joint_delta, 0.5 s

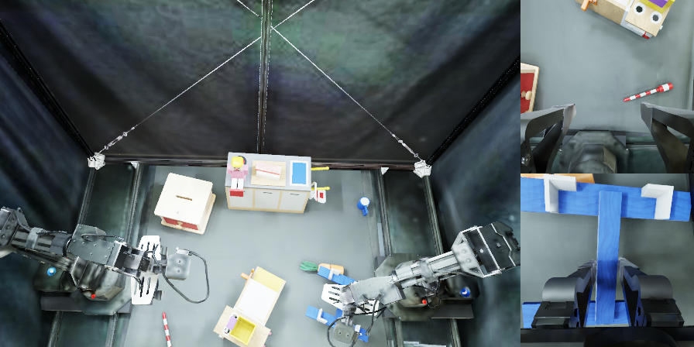R joints 15 -13 49 -1 57 -57, -54 -257 72, 3 -5 -100, -29 -96 4, 22. L joints -12 -31 20 3 85 -12, -36 236 287, -1 -26 -97, -100 0 1, 65. Camera -214 14 1245, 44 -1 -90, 2 -100 2

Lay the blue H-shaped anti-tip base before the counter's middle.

R368539388486605389478
